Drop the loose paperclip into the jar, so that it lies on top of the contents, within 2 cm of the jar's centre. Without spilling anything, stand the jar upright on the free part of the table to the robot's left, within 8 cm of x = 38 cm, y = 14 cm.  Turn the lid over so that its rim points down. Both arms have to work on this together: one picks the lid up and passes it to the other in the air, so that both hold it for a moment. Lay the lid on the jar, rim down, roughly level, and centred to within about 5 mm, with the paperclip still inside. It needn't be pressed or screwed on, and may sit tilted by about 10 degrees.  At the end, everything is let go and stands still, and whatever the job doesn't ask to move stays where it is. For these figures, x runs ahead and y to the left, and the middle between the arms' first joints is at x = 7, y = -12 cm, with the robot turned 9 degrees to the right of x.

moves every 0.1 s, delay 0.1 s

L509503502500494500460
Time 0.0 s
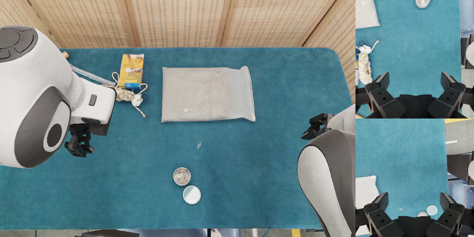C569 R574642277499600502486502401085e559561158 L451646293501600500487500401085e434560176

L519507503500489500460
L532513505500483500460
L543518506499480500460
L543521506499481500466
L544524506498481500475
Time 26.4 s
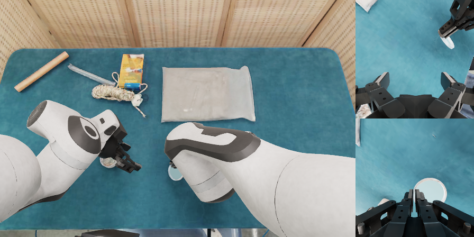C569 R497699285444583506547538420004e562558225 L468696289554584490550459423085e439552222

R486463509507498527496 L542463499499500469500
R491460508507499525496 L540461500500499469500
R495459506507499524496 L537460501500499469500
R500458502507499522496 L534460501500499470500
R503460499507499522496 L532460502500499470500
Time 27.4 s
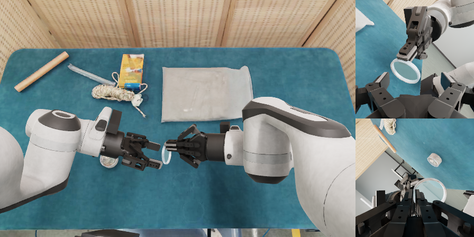C569 R494670292405528511511565425004e562555216 L491671285594531484511430430085e437553227

R518461495507501520496 L516464509501497473500
R514470494506500515496 L515472509501497479500
R510479492505499511496 L513479509502497484500
R505486491504498508496 L511484509503496487500
R503488490503498506496 L511486508504497489500
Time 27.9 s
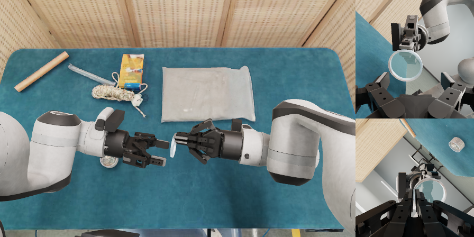C569 R500658294401507515494569428004e565555216 L496662285598508483495426433085e437555234

R502490490503498506496 L512489507504497491500
R503491491503499506496 L514491507504497493500
R503493491503499504496 L514492507504497494500
R502495491502499504496 L512492506504498494500
R501496491502498503496 L510492506504498495500
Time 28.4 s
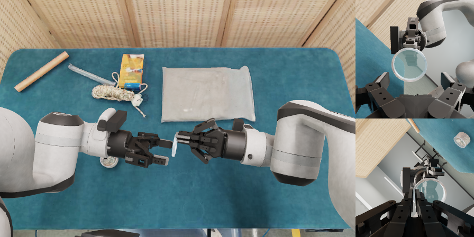C569 R502655293401502515491570429004e566555216 L498662285599504484492426433085e438555236

R500497491502498502496 L508492507504498495500
R499497492502498502496 L507492507505497495500
R499497492502499502496 L507491507505497495500
R499497492502499502496 L507492507504497495500
R499497492502499502496 L507492507504497495500
R499497492502499502496 L507492506504497495500
R499497492502499502496 L507492506504498495500
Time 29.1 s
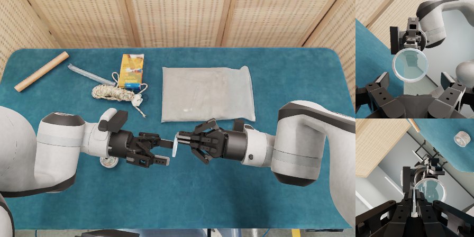C569 R502655293401501514491569429004e566555217 L498662285599504484492426433085e438555237

R500498493 L507492506504498495500
R500499495 L507491506504498495500
R500500497 L507491506504498495500
L507491506504498495500
L507491506504498495500
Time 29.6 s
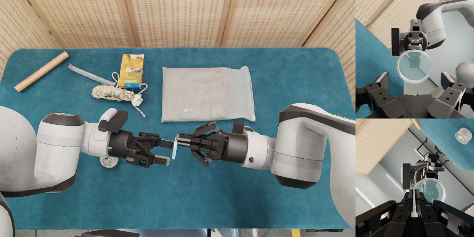C569 R502655291401499514489570429004e566555216 L498662285599504484492426433085e438555237

L507491506504498495500
L506493506504498496500
L504496504503498497500
L502498502
hold
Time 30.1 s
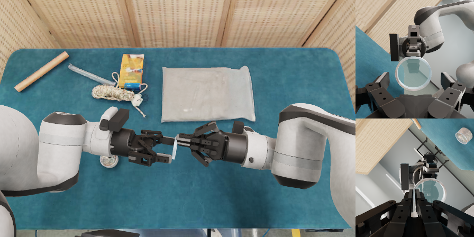C569 R502655291401499514489570430004e566555216 L500660287599501486491429431085e438556237

L500499501500500499460
L500499500500500500460
L500500501500500500460
L500500500500500500460
L500500500500500500460
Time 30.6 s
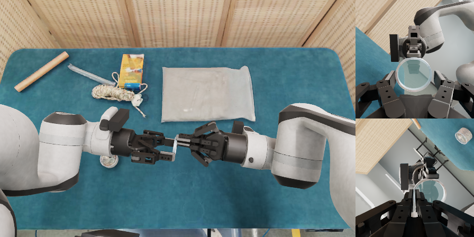C569 R502654291401499513490570430004e566555216 L500660287599500486490429430060e438556237

L500499499500500500460
L500499499500500500460
L500499499500500500460
hold
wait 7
R500501501500500499518
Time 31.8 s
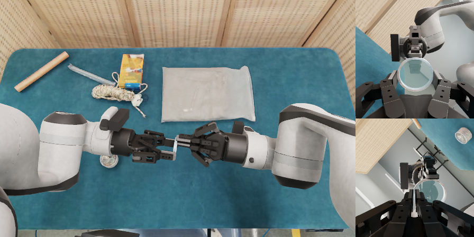C569 R502654291401499513490571430004e565555216 L500660287599500486490429430056e438556237

R500501501500500499518
R500501501500500499517
R500499501500500500508
R507499499 L493498501501499502490
R515498498 L486497502501499505490
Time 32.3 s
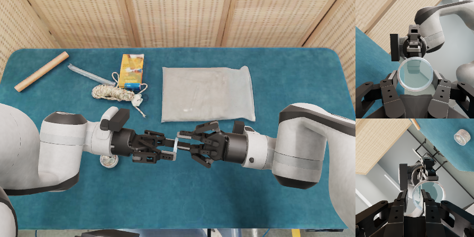C569 R502655291401501513491571430022e565555216 L500660287599500486490429430056e438556237

R529498496 L482505502502499512490
R542497494 L478514501503500519490
R550495492 L476523500504500524490
R553494491499500504500 L475528498504500527490
R545493492499500504500 L474531497504499529490
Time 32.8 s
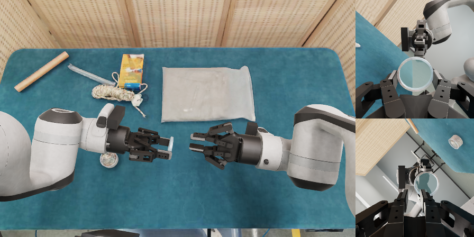C569 R513656290401503514493571430022e567555215 L495664289598516486501431428056e438554231

R536493493500499504500 L475533496504499530490
R521493495500499504500 L473533496504500530490
R510492497500498504500 L472533497504500530490
R504492499500498504500 L468531498504500530490
R502492499500498504500 L466530499504500530490
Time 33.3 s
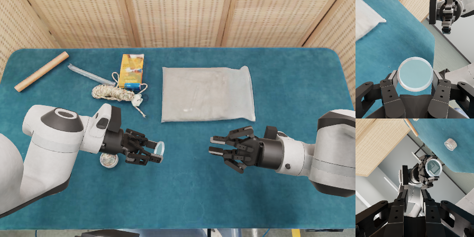C569 R523656288401503515492571430022e570555214 L486677289586549489525439425056e437552222

R502492500500498504500 L462528500504500530490
R502492500500498504500 L460527500504500530490
R502492500500498504500 L457524501505500529490
R502492500500498504500 L455522502505499529490
R502492500500498504500 L452519503505499529490
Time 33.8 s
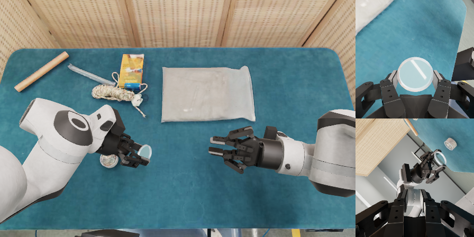C569 R523656288401503514492571430022e570555214 L474688290564576490543454422056e438552216

R503494501500499504500 L450517503505499530490
R503496502500500503500 L448513504506499529490
R502497502 L447511505506499529490
R501498501 L446509505506499529490
R501499501 L446507505506498529490
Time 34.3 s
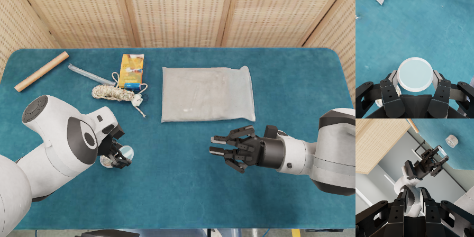C569 R524655288401501513492571430022e570555215 L457695291533594494555476420056e440552213

L450509504506498527490
L454511504506499525490
L468509502505499518490
R501499501 L482515501503499511490
L493520501502499505490
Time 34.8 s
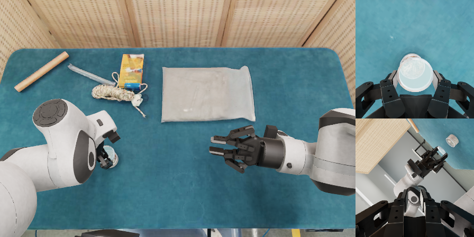C569 R524655288401501513491571430022e571555215 L441698292504600499560497420056e444552213

L498524501502499503490
L499524501
L499522502
L499519503
L498516504
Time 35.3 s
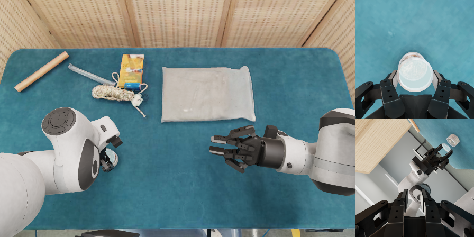C569 R524655288401500513491570430022e571555215 L441704291501600500560499420056e443552220

L499515504
L499512505
L499512505
L499512506
L499509506
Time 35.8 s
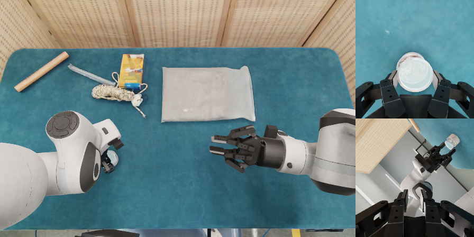C569 R524654288401500513490570430022e572555215 L441708290500600500560500420056e442553226

L500507506
L500505506
L500503507
L500503507
L500503507
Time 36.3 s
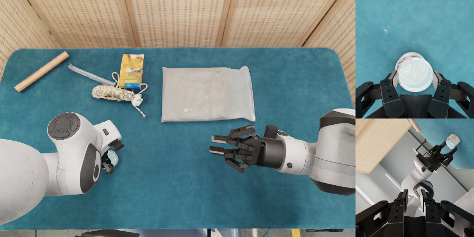C569 R524654288401500513490570430022e572555215 L441709290500600500560499420056e441553228

L500503507
L500503507
L500503507
L500503506
L500502505
L500501503
hold
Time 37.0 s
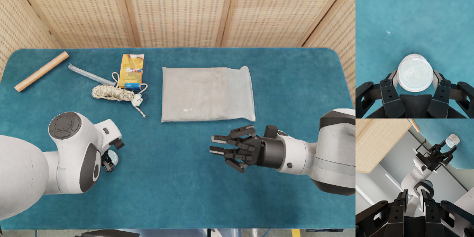C569 R524654288401500513490570430022e572555215 L440710291500600501561500420056e441554230

hold
hold
hold
L500499500500500500524
L500499500500500500524
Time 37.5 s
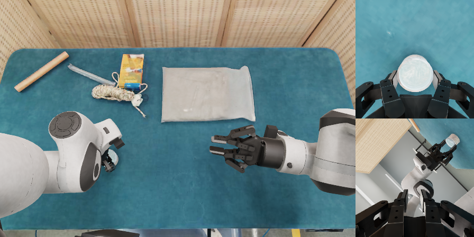C569 R524654288401500513490570430022e572555215 L440710292500600500561500421056e441554231

L500499500500500500524
L500499500500500500517
L500493500500500500508
L500486500
L500468499
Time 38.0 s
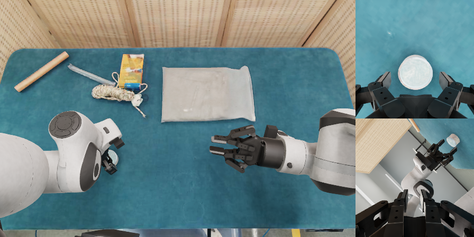C569 R524654288401500513490570430022e572555215 L440710292500600501561500421080e441554229

L500451498
L501439497
L502433497
L502448495
L502466493
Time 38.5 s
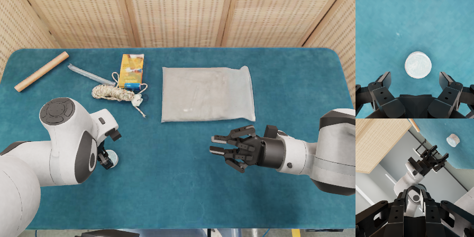C569 R524654288401500513490570430022e572555215 L440697294498600499562501421080e445552214

L503483491501502498500
L504494489499502497500
L504499490499501497500
L504499493
L503499494
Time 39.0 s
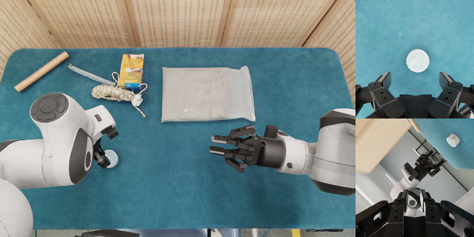C569 R524654288401500513490570430022e572555215 L440690293498600500561501421080e447553203

L503499495
L503498495
L504498495
L504498495
L504498495
L503498495
L503498495
L502498496
L502498497
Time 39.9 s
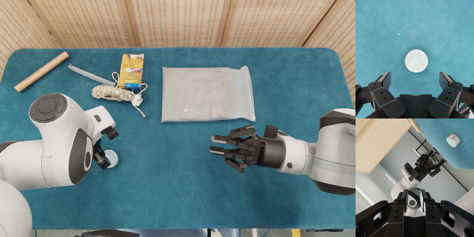C569 R524654288401500513490570430022e572555215 L440690293499600500561501421080e446553203

L502499497
L502499497
L502499497
L502499497
L502499497
L501499497
L501499498
hold
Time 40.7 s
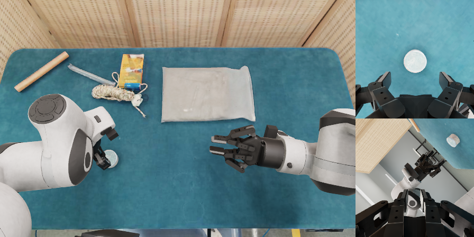C569 R524654288401500513490570430022e572555215 L440690292500600500561500421080e446553202

hold
hold
hold
hold
hold
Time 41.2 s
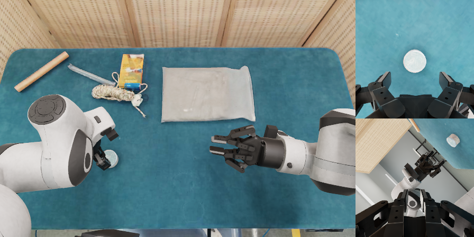C569 R524654288401500513490570430022e572555215 L441690292500600500561500420080e446553202

hold
hold
hold
hold
hold
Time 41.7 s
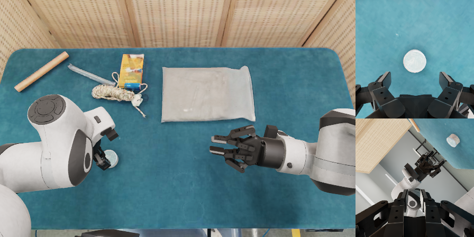C569 R524654288401500513490570430022e572555215 L441690292500600500561500420080e446553202

hold
hold
hold
hold
hold
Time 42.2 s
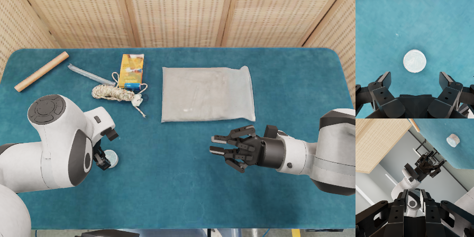C569 R524654288401500513490570430022e572555215 L441690292500600500561500420080e446553202

done
